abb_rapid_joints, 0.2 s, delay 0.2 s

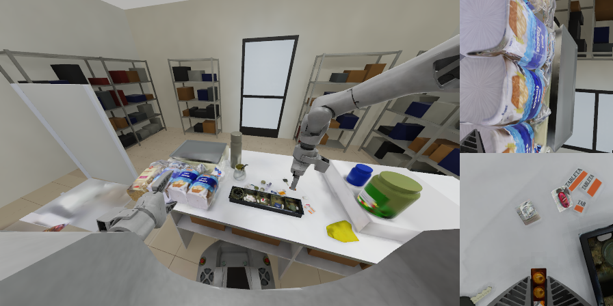R joints 37 -43 -147 -99 -102 51 -26, 237 -298 58, 0 0 -100, -85 52 -1, 11. L joints 153 -18 -12 -163 -97 21 25, 121 251 187, 93 -1 -36, 36 1 93, 119. Base. Camera -227 25 568, 84 0 -54, 0 -100 -1
T_ROB_R: MoveAbsJ [37.5,-42.9,-146.5,-99.4,-102.0,50.6,-26.4], vmax, fine, tool0;
T_ROB_R: g_MoveTo 10.9;
T_ROB_L: MoveAbsJ [153.1,-18.1,-12.1,-163.5,-97.4,21.2,25.2], vmax, fine, tool0;
T_ROB_L: g_MoveTo 119.2;
Set_base [0.0,0.0,0.0];

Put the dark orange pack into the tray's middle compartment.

T_ROB_R: MoveAbsJ [37.6,-42.8,-145.8,-100.7,-100.1,52.0,-24.7], vmax, fine, tool0;
T_ROB_R: g_MoveTo 7.6;
